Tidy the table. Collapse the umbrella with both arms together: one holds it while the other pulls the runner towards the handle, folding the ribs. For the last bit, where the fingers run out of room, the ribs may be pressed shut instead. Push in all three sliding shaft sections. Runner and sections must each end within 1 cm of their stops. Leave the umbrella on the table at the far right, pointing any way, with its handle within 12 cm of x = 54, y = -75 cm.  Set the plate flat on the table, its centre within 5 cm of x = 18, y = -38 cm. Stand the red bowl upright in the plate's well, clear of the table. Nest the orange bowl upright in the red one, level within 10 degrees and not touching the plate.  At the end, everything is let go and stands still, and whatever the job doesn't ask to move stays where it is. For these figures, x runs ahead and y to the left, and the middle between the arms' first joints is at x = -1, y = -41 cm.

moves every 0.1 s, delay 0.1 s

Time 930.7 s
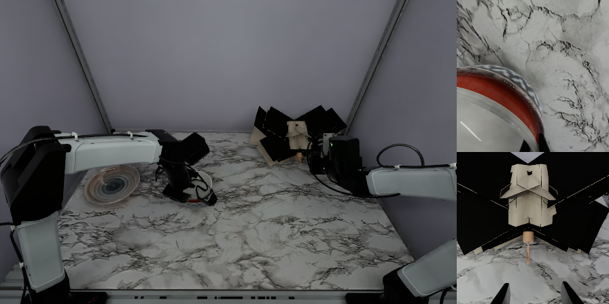C540 R578631400499547589600500501044 L469646364506598517461518409007

L493512496499498503524
L493512496499498504524
L493511496499498504521
L493508496499498504500
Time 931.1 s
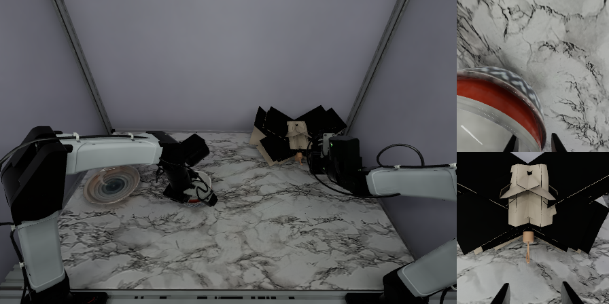C540 R578631400499547589600500501044 L469648365505598517462518409029

L494504496499499503500
L496501496
L498499498
L498491496
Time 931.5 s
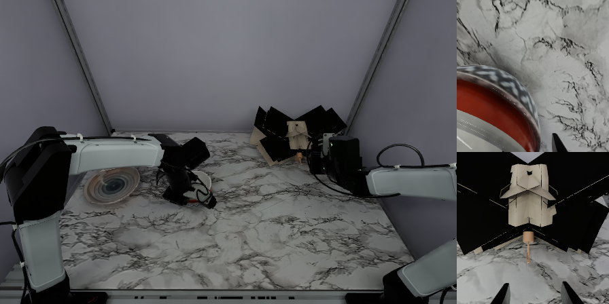C540 R578631400499547589600500501044 L467650364503598517463517409029

L498483495
L497467494
L499450494
L487450496505495498500
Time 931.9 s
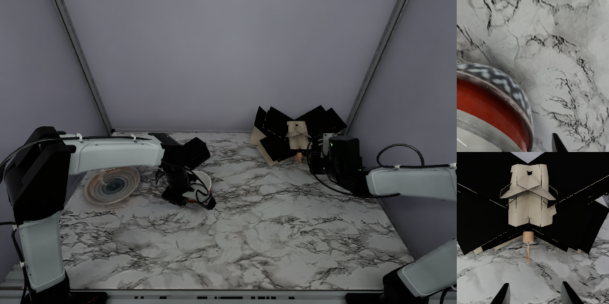C540 R578631400499547589600500501044 L467648363501599515463514408029

L474457497510490498500
L458474497514485499518
L450490500516482500518
L464497505513486499511
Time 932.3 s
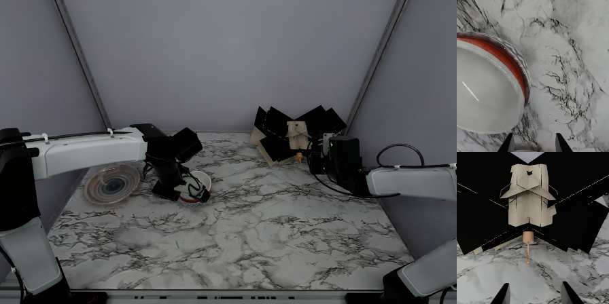C540 R578631400499547589600500501044 L460638360500597523469522407041

L466499513516484498500
L467498518519483496500
L472497515517486496500
L468495515519484496500
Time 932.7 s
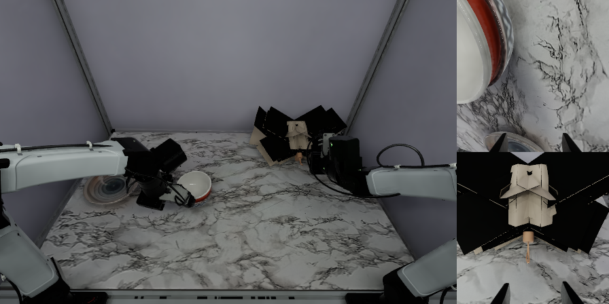C540 R578631400499546589600500501044 L448642358493595532481530407047

L468494518521483495500
L472496515517486496500
L467496515519484496500
L467495516521483496500
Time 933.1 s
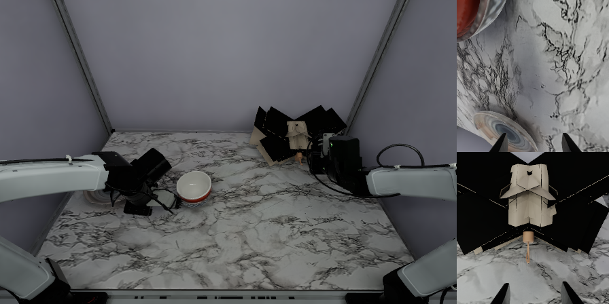C540 R578631400499546589600500501044 L438645359489590542493542409047

L472495513518486497500
L468495513519484497500
L466494516521483496500
L470495513518485497500
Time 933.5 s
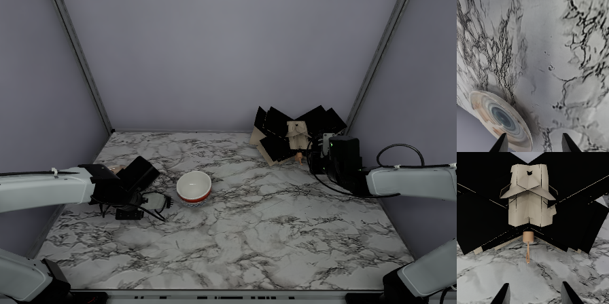C540 R578631400499546589600500501044 L429647359484584552504553415047

L469494512518485497500
L475491514519486497500
L472494512519486497500
L478492511515489498500
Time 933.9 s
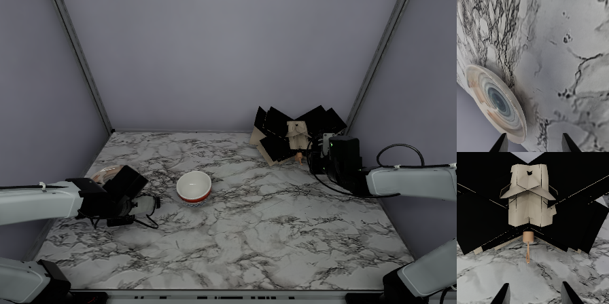C540 R578631400499546589600500501044 L420650358477577559514563423047

L482490512515490497500
L485489512514491497500
L484491509513491498500
L485491508511491498500
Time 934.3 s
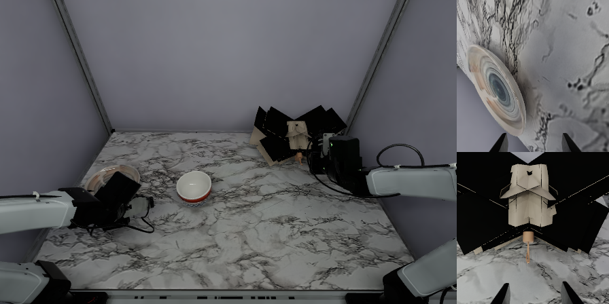C540 R578631400499546589600500501044 L415651359473572564520569430047

L486490509511492498500
L486491508510492498500
L486491507510493499500
L487492507510493499500
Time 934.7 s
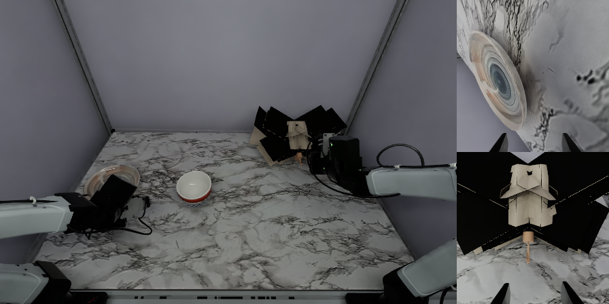C540 R578631400499546589600500501044 L412651358470569565523572434047

L489491508509494499500
L492490508508495499500
L495489509507495498500
L496489508507496499500
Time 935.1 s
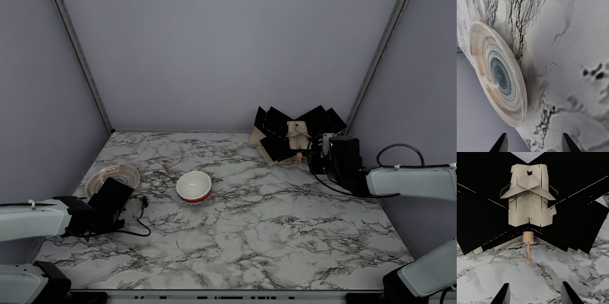C540 R578631400499546589600500501044 L410651358468568567525574437047

L496490507506496499500
L496490507506497499500
L496491506505497499500
L497493505504498499500
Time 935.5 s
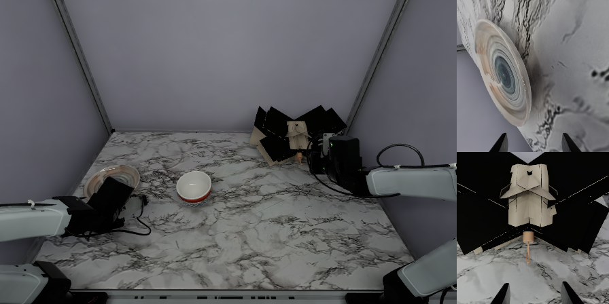C540 R578631400499546589600500501044 L409650359467566568526575440047

L499497503
hold
hold
hold
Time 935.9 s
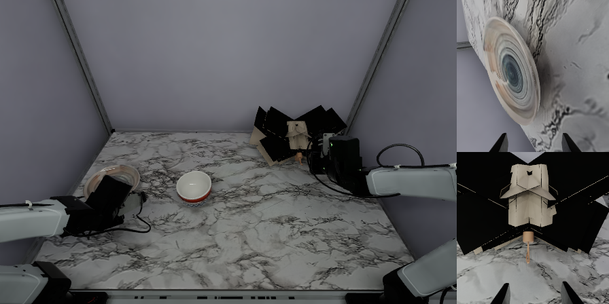C540 R578631400499546589600500501044 L409649361467564570528577443047

hold
L493505512
L486508525
L487509527
L495511526499505499500
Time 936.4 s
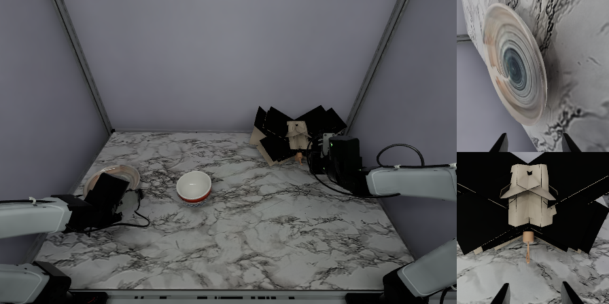C540 R578631400499546589600500501044 L404650363462563567530577444047

L504510526501508498500
L504513526501507497500
L503517525501507497500
L507514517501507497481
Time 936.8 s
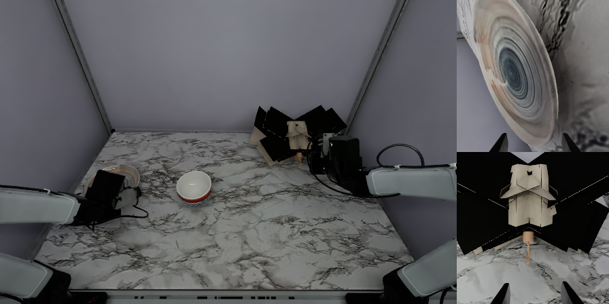C540 R578631400499546589600500501044 L400655369461564566529577443047

L511510509502506497481
L513507503502506497488
L512506501501505498500
L511505501500505498500
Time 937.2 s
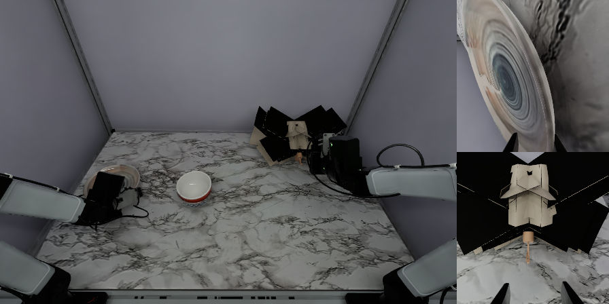C540 R578631400499546589600500501044 L400658372463564567529577444029

L510505500499505499500
L510504499499505499500
L509504499499505499500
L509504499499505499472
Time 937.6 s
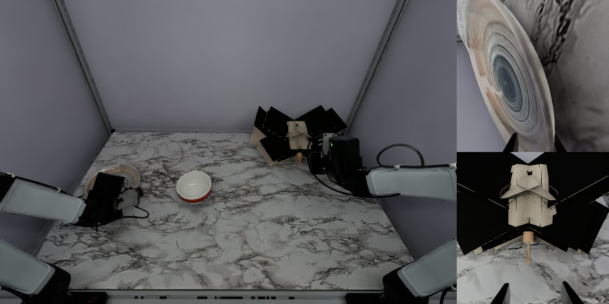C540 R578631400499546589600500501044 L400658372463563568530578444029

L509504499499505499472
L509503500499504499485
L506501502500502498493
L506501502500502498493
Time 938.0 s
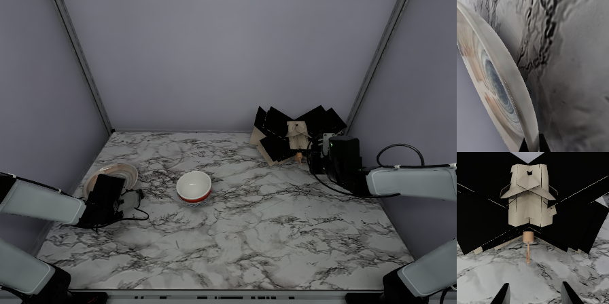C540 R578631400499546589600500501044 L401659371464564568527577443008

L505500502500502498493
L504500502
L504500502
L504489502
L504478502
L507464501500503498493
L508451502501503499493
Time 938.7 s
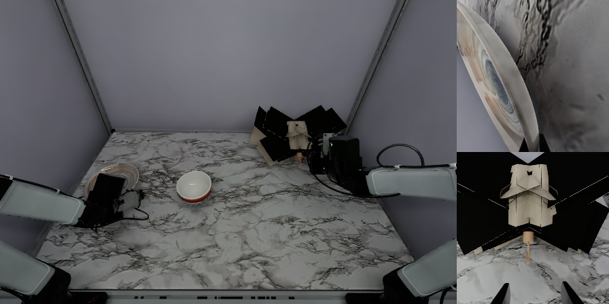C540 R578631400499546589600500501044 L402658370467566568527575440008

L506443504503502500493
L510439505506504502493
L515441503507507503493
L517448501506509503493
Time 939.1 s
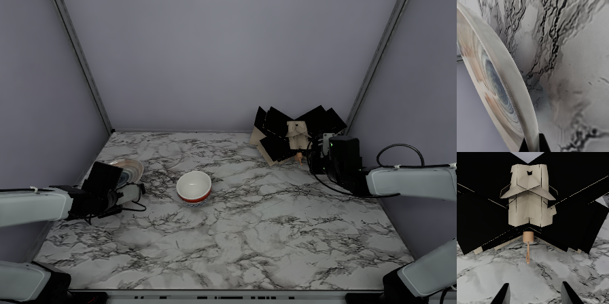C540 R578631400499546589600500501044 L408648369475569568525573436008

L521451500506512503493
L523450500507514503493
L517455503508510502493
L521452503509512501493
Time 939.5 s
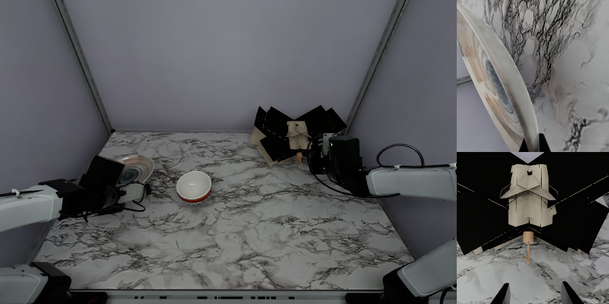C540 R578631400499546589600500501044 L416641366487571570514571431008

L523449503509514501493
L517454504510510501493
L521450503511513500493
L523450502511514499493
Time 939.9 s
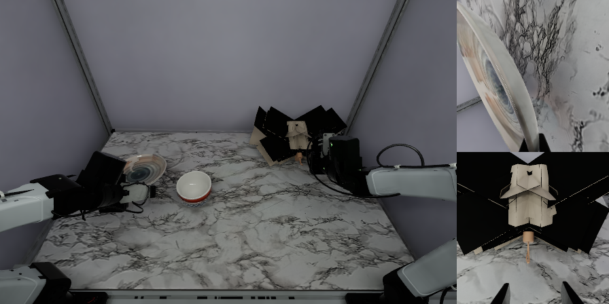C540 R578631400499546589600500501044 L424635363498571570502570429008

L528452498510518499493
L532454497511520498493
L532460496511521497493
L532465495511521497493
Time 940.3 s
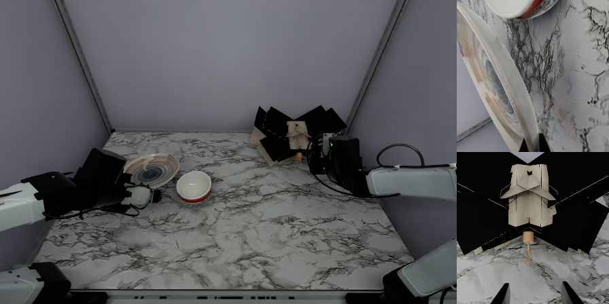C540 R578631400499546589600500501044 L433630359512572568488570429008

R489502499498498500500 L532467494511522497493
R479503497495496501500 L533467494511522496493
R465505495491495502500 L530468494511520495493
R459508492488494503500 L527469496511518495493
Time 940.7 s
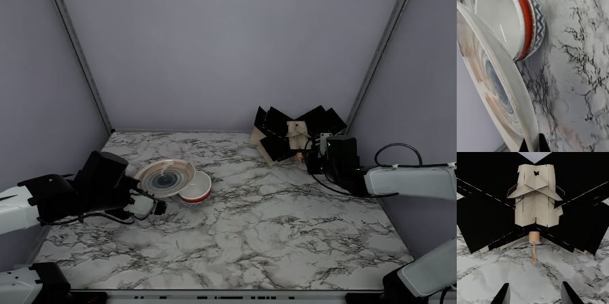C540 R574630400496547588600500505044 L442630354529572563471569433008

R459512490486495503500 L525469497511516495493
R461517487484496503500 L524470497511515494493
R462518486483496502500 L524470497511515494493
R463517485483496502500 L524470497511515493493
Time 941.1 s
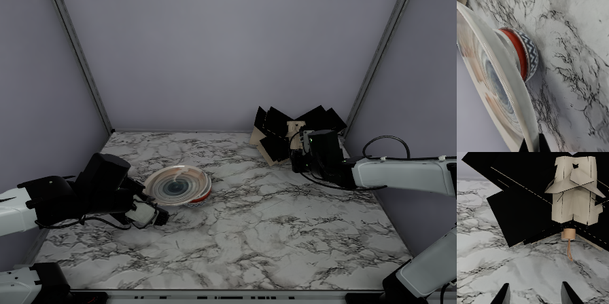C540 R559630399487554583599504513044 L449630349539573556460568439007

R462516484483496502500 L525469496511515493493
R462516483483496502500 L526469495511516492493
R463517482483496502500 L526469495510516492493
R462517481483496502500 L527469494510516491493
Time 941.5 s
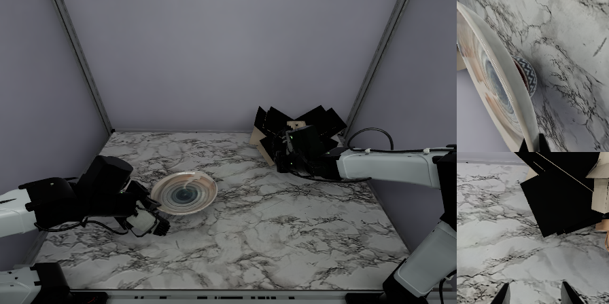C540 R545632396480563575598509518044 L454630344548573548451568446007

R462516481483496502500 L527469493510516491493
R463515481484496501500 L528469493510516491493
R463515480484496501500 L529473492510517491493
R463515479483496501500 L530477491510517490493
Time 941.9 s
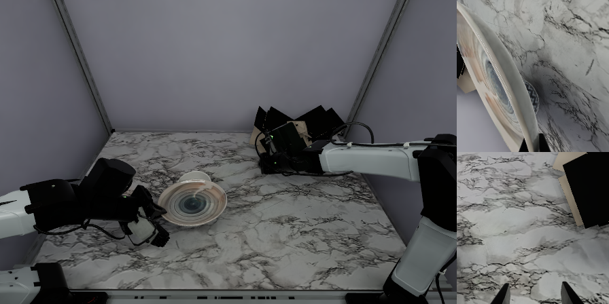C540 R531634393474571566596514523044 L459630339556573540443568454007

R464515480483496501500 L530481492509516490493
R464515479483496501500 L528494493509515490493
R465515478483496501500 L525508495508513490493
R465515478483496500500 L523516497508511491493
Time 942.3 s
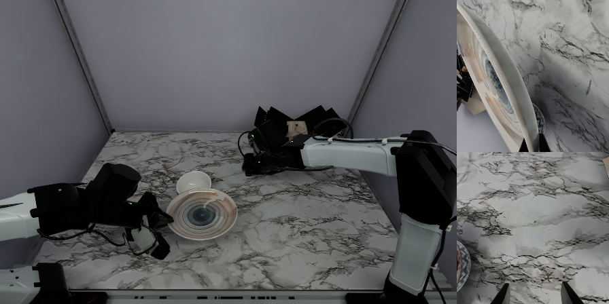C540 R517636389468577555594520527044 L465633333562572530438569463007

R464515477483496500500 L523518498508510490493
R465514477484496500500 L526513501509509488493
R469515476484496500500 L528506503510509486493
R480513480487497499500 L527494507511507486493
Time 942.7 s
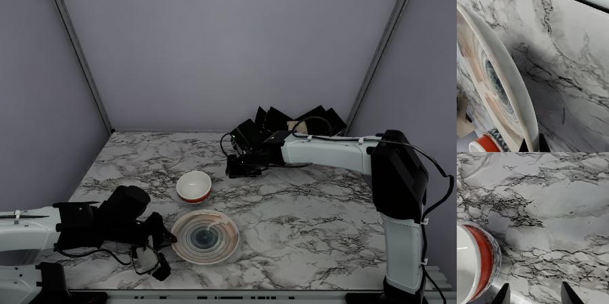C540 R503637385462581545592526530044 L466649328562576522432565467007

R485512482488498499500 L525481510511505485493
R488510484489499498500 L523471513511503485493
R488509486490499498500 L521469513510502486493
R489509486491499498500 L517472511508501488493
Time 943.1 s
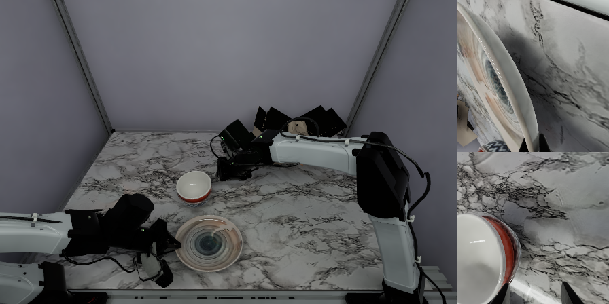C540 R496639382459584537590530531044 L468652328565573522433568471007

R493510486491499498500 L515475510507501490493
R496510488492499498500 L514476510507501490493
R497508489493499498500 L513477509507501490493
R497508490493499498500 L512479508506501491493
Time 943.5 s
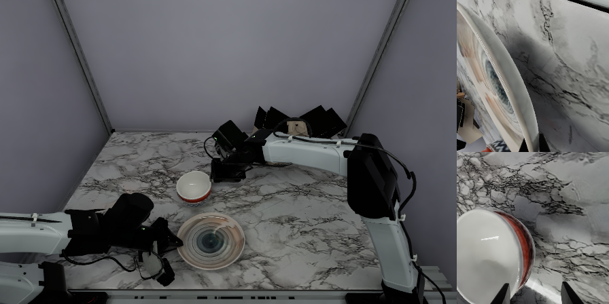C540 R492640380458585532589532531044 L469651329567571523435571473007

R496507490494499498500 L509483507505500493493
R496508490494499498500 L505489505503500496493
R500508491495500497500 L502494503
R503507492495500497500 L500498502
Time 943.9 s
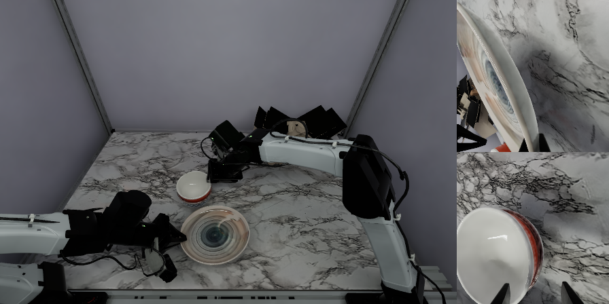C540 R489640379457585530588534532044 L472646330572565525439576477007

R505506493496501497500 L500499501
R505505494496501497500
R505506495496501497500
R505506495496501497500
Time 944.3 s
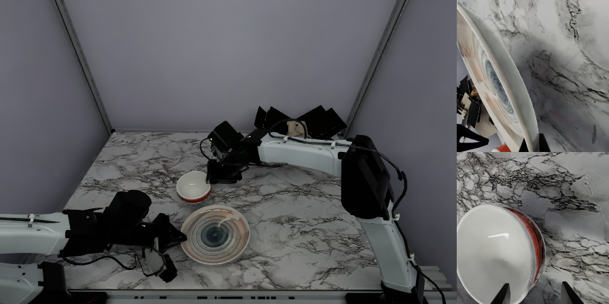C540 R489640378457586529589534532044 L472646330572565525439576478007

R504506495497501498500
R503505496498500498500
R502503498
R501502498
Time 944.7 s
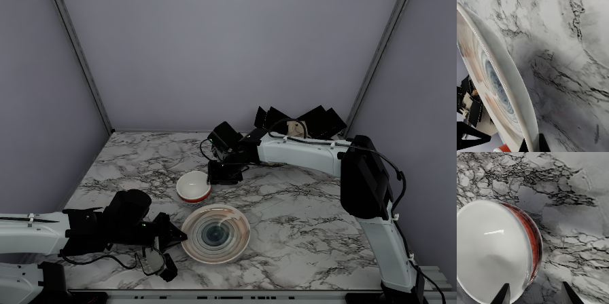C540 R490641377459587527589533530044 L473646330572564525440577478007

R501502499 L498502500
L499502500
L499501500
hold
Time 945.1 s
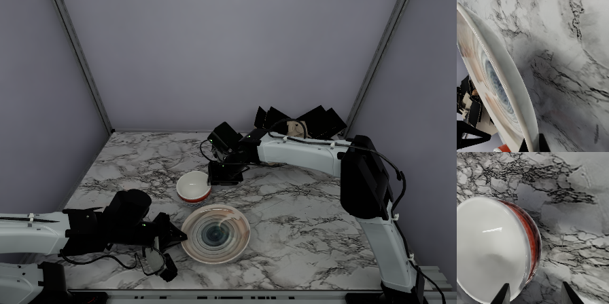C540 R490641377459587527590532530044 L472646330572565525439576478007

hold
hold
R493513506 L508503510504502500493
R487524512 L516507519508504501493
R481535516 L518516521509504501493
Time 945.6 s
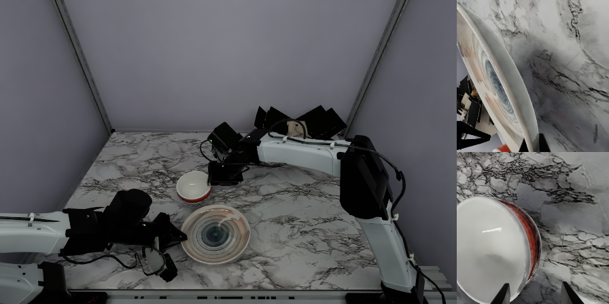C540 R490643377460588526590532530044 L473646331571565525438576478007

R477538519 L516523519509504499493
R485524514 L511525512508503497493
R491510509 L507527508506502496493
R497498506 L502527503504501496493
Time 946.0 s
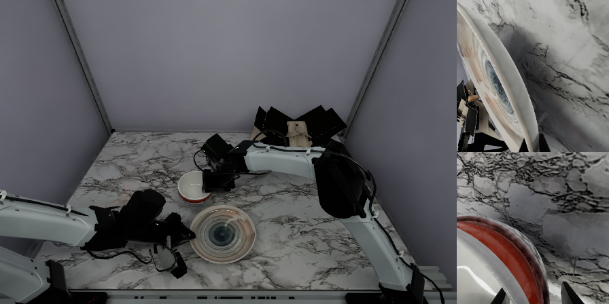C540 R485655380460588525590532530044 L477654336571566526436575485007

R497492506 L498527500503501497493
R497493506 L497517500502500497493
R498493505 L498508500502500497493
R498494505 L495506498
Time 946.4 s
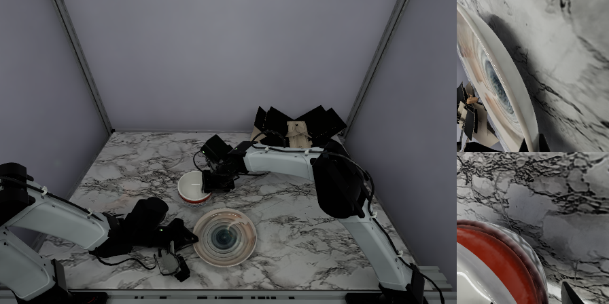C540 R484655381460588525590533530044 L479660337572564527437577487007

R500497503 L494507497
R501499503501500500460 L493508496499500500517
R502499502500500499460 L493509495499500501517
R502500502500501499471 L493510495499500501516
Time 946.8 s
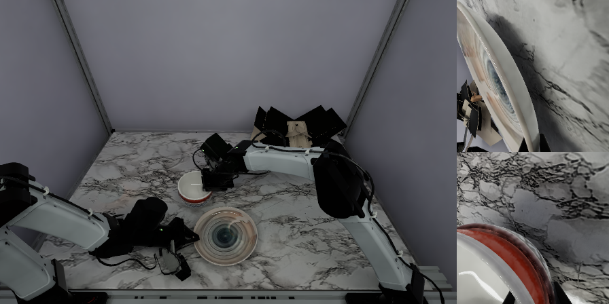C540 R483654381459587526589533531026 L480658338574561528440579489015

R501499501500500500477 L490515493497500504500
R500500500500500500477 L490517493496500506500
R501500500500500500477 L492514495496500506500
L493513496496499506500
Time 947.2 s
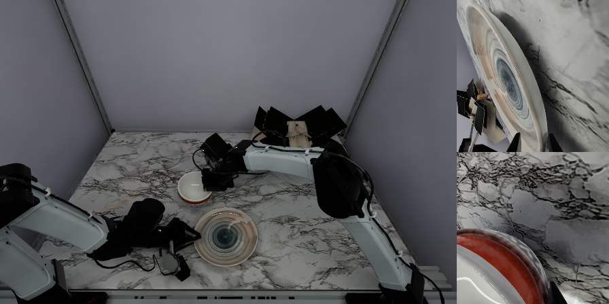C540 R484654381459587526590532531023 L479658337576558529442581491024

L482503493497499506500
L472491489497499505500
L473487490498499504500
R500489500 L468476493499496502500
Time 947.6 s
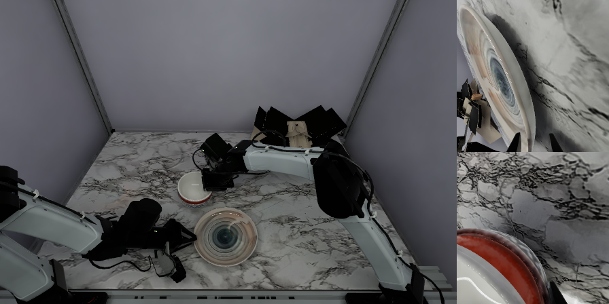C540 R484654381459587526590532531023 L475656336574560529440579489024

R500478500 L462478494497492504500
R501457498 L453478500495485506500
R499436499501499502490 L451476505495480506500
R503430490502492505490 L450482511493475508500
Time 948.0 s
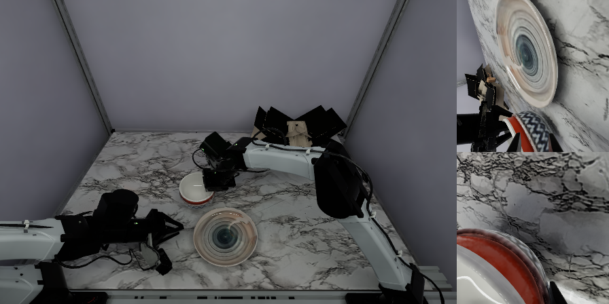C540 R486652380464590524591529530023 L467643336575555536445583488024

R508432481503486507490 L451482516492472508500
R518452467501480506490 L464488513493478507500
R522458458501476506490 L475496507494484506500
R518458458502474509490 L485505502495491506500
